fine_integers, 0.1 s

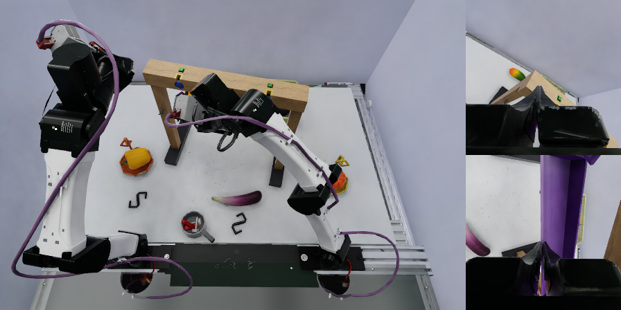R 311 50 314, 57 35 -74, 82 -18 55, 3. L 345 263 492, 99 5 -14, 13 -76 63, 0. Camera -172 21 944, 51 -1 -86, 0 -100 1
31078,4952,31403,20508,19130,10622,336,34529,26254,49249,19600,7676,17358,0

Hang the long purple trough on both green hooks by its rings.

32103,5189,31785,20404,19340,11067,0,34539,26250,49243,19581,7683,17355,0
